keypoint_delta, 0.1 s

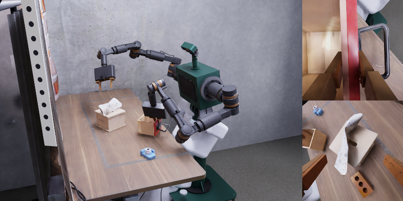R -309 570 1818, 11 79 -60, -95 26 17, 72. L 37 726 1602, 15 91 40, 94 0 -35, 15. Camera 817, 0 34 94, 100 0 0

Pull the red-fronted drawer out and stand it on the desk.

R500504499499500499499501500 L501512500486499506514499496
